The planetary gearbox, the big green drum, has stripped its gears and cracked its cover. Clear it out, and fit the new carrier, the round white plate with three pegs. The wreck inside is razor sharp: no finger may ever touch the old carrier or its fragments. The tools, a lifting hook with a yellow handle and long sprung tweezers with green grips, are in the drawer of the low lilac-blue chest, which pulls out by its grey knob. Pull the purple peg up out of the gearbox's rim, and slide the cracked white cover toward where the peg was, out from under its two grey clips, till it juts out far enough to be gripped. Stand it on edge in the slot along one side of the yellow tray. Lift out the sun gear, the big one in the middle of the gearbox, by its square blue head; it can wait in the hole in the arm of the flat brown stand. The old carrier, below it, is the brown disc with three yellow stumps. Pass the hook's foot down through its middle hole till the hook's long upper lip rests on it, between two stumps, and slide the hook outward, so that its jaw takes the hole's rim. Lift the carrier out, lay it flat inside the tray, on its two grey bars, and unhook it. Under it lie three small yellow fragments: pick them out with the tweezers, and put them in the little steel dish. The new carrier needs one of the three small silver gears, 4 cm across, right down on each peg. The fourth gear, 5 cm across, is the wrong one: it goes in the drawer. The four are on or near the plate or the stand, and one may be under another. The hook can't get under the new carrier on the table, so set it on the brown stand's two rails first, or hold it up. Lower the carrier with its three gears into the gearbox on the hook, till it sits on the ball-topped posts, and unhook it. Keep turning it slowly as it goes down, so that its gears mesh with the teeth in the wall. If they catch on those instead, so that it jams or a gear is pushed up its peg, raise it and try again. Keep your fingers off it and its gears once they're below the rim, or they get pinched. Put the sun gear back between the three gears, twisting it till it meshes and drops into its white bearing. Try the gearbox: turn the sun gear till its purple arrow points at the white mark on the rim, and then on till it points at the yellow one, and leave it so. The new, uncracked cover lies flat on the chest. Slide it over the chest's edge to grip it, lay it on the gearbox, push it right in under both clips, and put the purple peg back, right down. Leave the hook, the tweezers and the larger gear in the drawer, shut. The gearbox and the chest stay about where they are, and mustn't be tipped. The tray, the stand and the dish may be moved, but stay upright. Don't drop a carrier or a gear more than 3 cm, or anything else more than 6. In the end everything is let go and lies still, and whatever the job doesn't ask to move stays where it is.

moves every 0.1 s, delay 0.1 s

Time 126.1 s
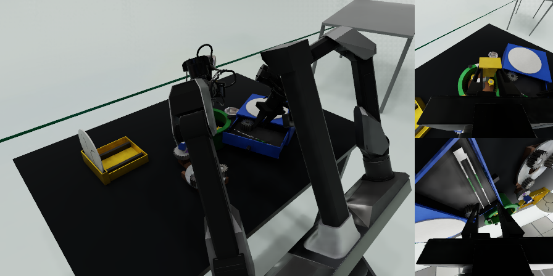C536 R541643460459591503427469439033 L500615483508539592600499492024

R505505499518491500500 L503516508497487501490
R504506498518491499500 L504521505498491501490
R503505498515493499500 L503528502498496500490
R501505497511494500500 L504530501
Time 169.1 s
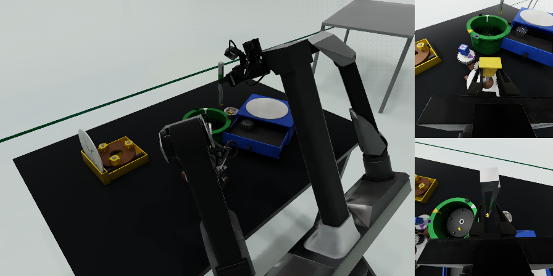C536 R510621512428547551555494583017 L494642428498538592600499502024

R515507516504499499490
R517511519505497500490
R523516525505499499490
R515510516504500499490
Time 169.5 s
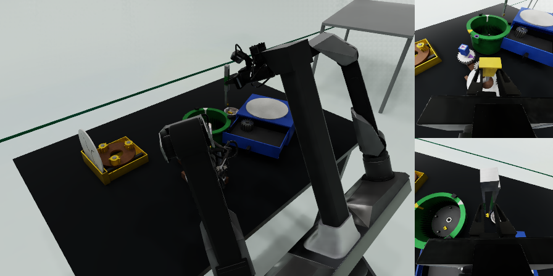C536 R516627519427546551552489585017 L494642428498538592600499502024

R512508512504499499490
R509509510504498500490
R511512512503499499490
R507511508
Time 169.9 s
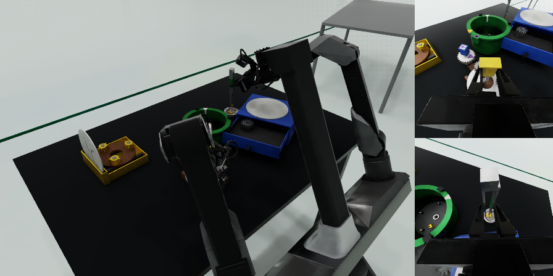C536 R520631524426544551550485585017 L494642428498538592600499502024

R504510504503500499490
R501510500503500498490
R499510498
R499508498502500499490
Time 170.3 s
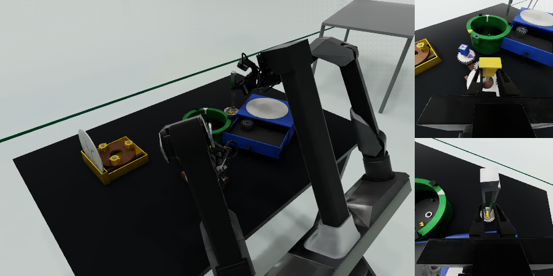C536 R521635525427544552550482585017 L494642428498538592600499502024

R499507498503500499490
R498507497
R498507498502500499490
R499504498
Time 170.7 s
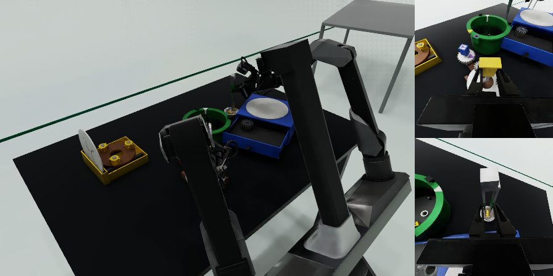C536 R521638525428543554550479584017 L494642428498538592600499502024

R499501498
R498499499
R498498499
R499498499
R499498499
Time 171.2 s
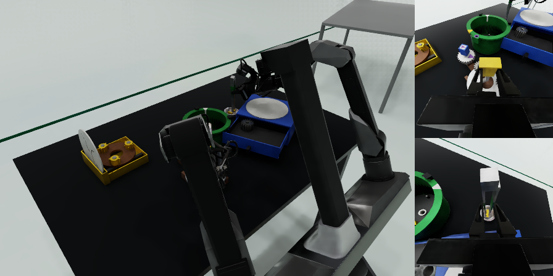C536 R521639524428544554550478584017 L494642428498538592600499502024

hold
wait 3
R500505500501500500490
R499509499502500499490
R499510499502501498490
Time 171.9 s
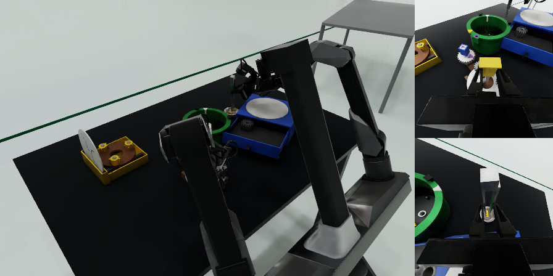C536 R520639524428542555550476583017 L494642428498538592600499502024

R499511499
R500509499
R500508499
R500508500
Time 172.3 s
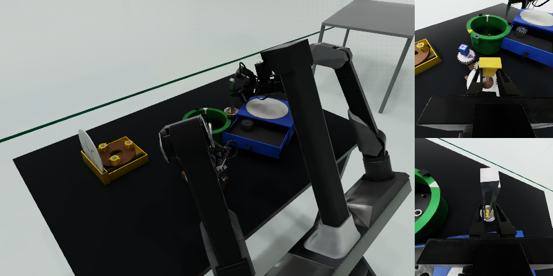C536 R520642524429542556550475583017 L494642428498538592600499502024

R500508500
R501508500
R501505500
R500502501
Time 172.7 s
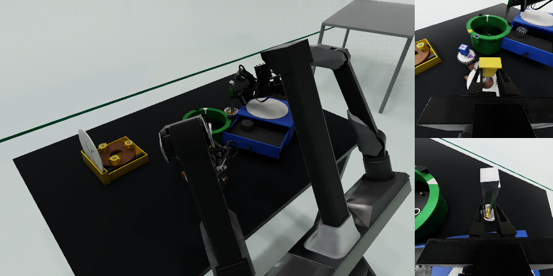C536 R520644524429542556550475583017 L494642428498538592600499502024

hold
R501502501
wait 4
R500501500500500500514
hold
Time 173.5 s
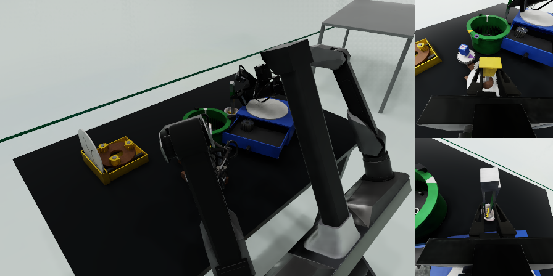C536 R520644524429543556550475583021 L494642428498538592600499502024

R500500500500499500496
R500500500500499500490
R500500500500500500494
hold
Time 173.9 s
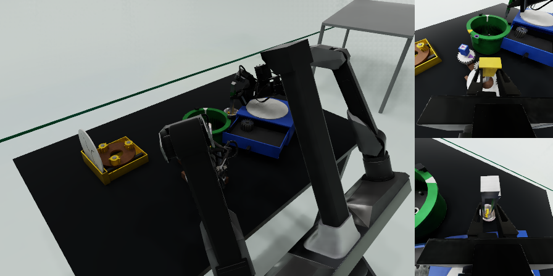C536 R520644524429542556550475583021 L494642428498538592600499502024

hold
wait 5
R500493498
R499486496
R501480499497500502500
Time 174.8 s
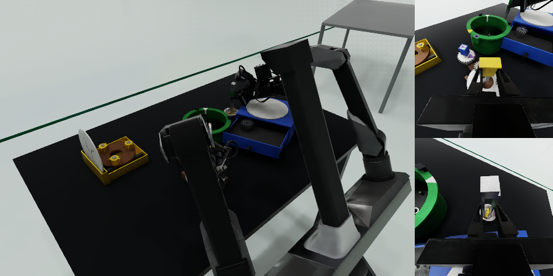C536 R520644523429544555549475583021 L494642428498538592600499502024

R503472505495500505500
R504466509494500506500
R504463510493499506500
R496463497495494504500
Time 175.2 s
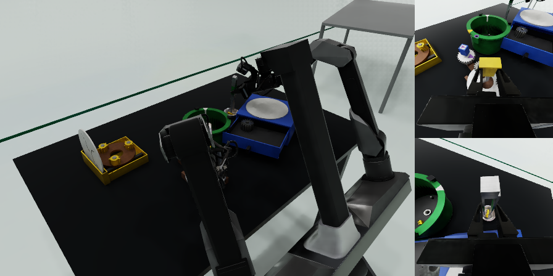C536 R521635524426546549549487586021 L494642428498538592600499502024

R489465484498489502500
R484470474498487501500
R483473472498487501500
R483476473498487501500
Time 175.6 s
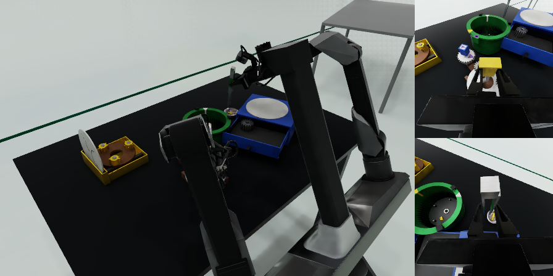C536 R516625516419548534534491594021 L494642428498538592600499502024

R483478472497487501500
R482480470497487501500
R482483471498488500500
R482486470497487500500
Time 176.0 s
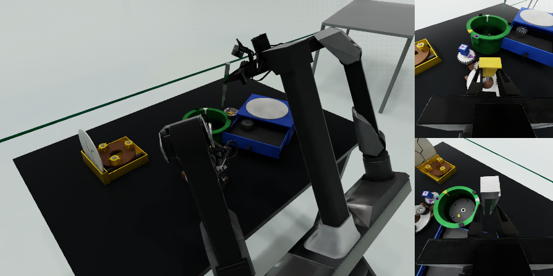C536 R510617505414548518517494598021 L494642428498538592600499502024

R481490468497486500500
R482491471497488500500
R482494469497487499500
R481496467497485499500
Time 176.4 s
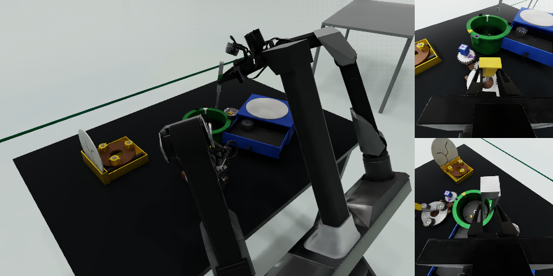C536 R503613493413549500499498600021 L494642428498538592600499502024

R483498471497487499500
R486505474497489499500
R487509473497488499500
R494521479498492499500
